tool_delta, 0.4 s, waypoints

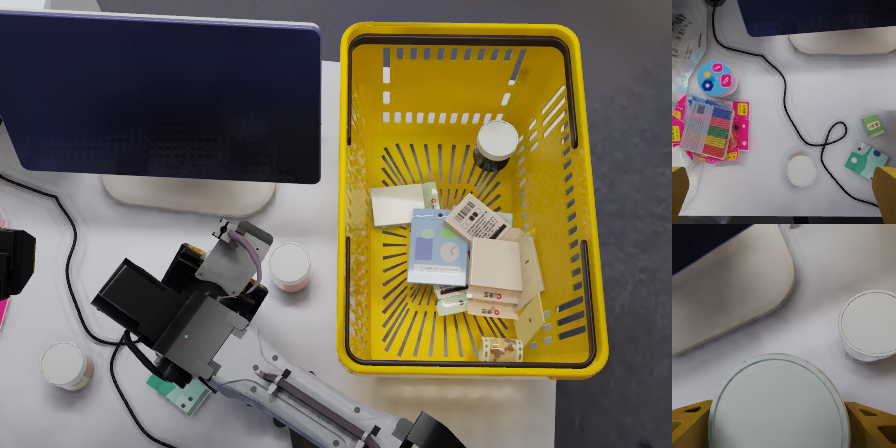R -136 958 280, 8 76 64, 86 27 -43, 55. L -360 773 254, 5 89 46, 99 1 -12, 94. Camera 1088, 0 94 33, 100 0 0

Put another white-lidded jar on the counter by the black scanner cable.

R458528563492501498459 L500500500
